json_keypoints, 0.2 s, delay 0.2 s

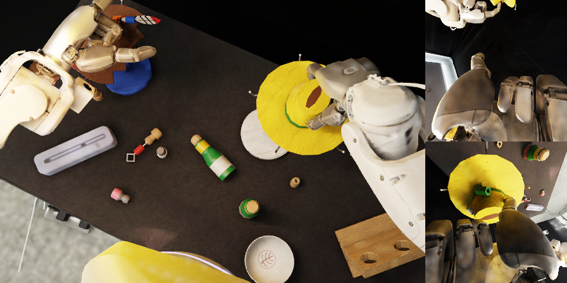R 544 -41 272, -2 2 -100, -95 -30 2, 81, tips -54 -49 197, -56 -146 201, -22 -78 100, -2 -81 93, 16 -87 81. L 483 281 397, 56 -79 -26, 82 58 0, 97, tips -57 45 191, -61 161 196, -20 79 100, 0 81 94, 18 85 83. Camera 246 37 955, 20 10 -98, 45 -90 0
{"right": {"points": [546.9, -43.0, 391.9, 592.2, -25.9, 271.0, 495.9, -56.4, 272.8], "thumb": [-53.7, -48.6, 197.2], "index": [-55.8, -145.5, 200.9], "middle": [-21.8, -78.1, 99.5], "ring": [-1.6, -80.8, 93.0], "little": [16.2, -87.5, 81.2]}, "left": {"points": [415.6, 375.5, 427.7, 530.4, 314.8, 396.8, 434.9, 247.2, 396.3], "thumb": [-57.0, 45.4, 191.2], "index": [-61.4, 160.5, 195.9], "middle": [-19.6, 78.7, 100.3], "ring": [-0.1, 80.6, 93.7], "little": [18.3, 85.1, 82.7]}}

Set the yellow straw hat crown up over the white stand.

{"right": {"points": [519.9, -2.0, 386.7, 548.9, 4.9, 266.9, 492.3, -8.2, 266.5], "thumb": [-53.7, -48.7, 197.2], "index": [-55.8, -145.4, 200.9]}, "left": {"points": [415.5, 375.6, 427.8, 530.3, 314.9, 396.8, 434.8, 247.3, 396.2]}}
